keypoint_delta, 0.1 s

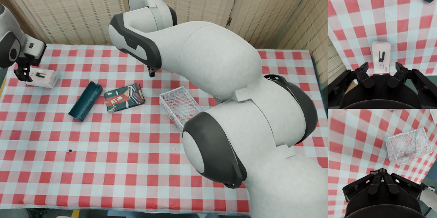R -54 739 460, 3 97 -25, 31 -25 -92, 1. L -545 782 499, -18 98 2, -14 -1 -99, 85. Camera 869, -1 92 38, 100 1 0

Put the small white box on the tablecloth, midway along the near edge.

R503496498501500497499502505 L499501499503500495504500504
